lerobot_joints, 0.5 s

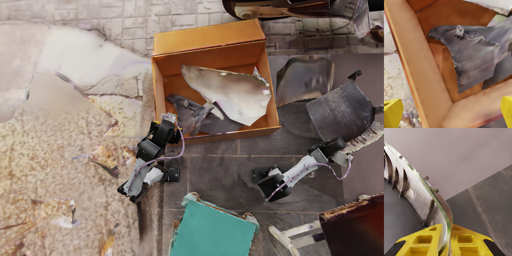R joints -57 64 46 -28 20 57, 123 -606 176, 7 -74 -67, -83 33 -45, 5. L joints -33 71 101 -88 -16 -11, 224 218 344, 58 -5 -81, -27 -95 -13, 89. Camera 13 11 1443, 18 8 -98, 1 -100 -8
{"right_j1.pos": -57.1, "right_j2.pos": 63.5, "right_j3.pos": 46.5, "right_j4.pos": -28.2, "right_j5.pos": 20.1, "right_j6.pos": 56.5, "right_grip.pos": 5, "left_j1.pos": -33.1, "left_j2.pos": 70.9, "left_j3.pos": 101.1, "left_j4.pos": -88.2, "left_j5.pos": -16.0, "left_j6.pos": -10.6, "left_grip.pos": 95}

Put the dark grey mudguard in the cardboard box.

{"right_j1.pos": -46.8, "right_j2.pos": 63.7, "right_j3.pos": 50.2, "right_j4.pos": -28.6, "right_j5.pos": 12.7, "right_j6.pos": 52.4, "right_grip.pos": 0, "left_j1.pos": -33.1, "left_j2.pos": 70.2, "left_j3.pos": 101.1, "left_j4.pos": -87.6, "left_j5.pos": -16.1, "left_j6.pos": -10.7, "left_grip.pos": 95}
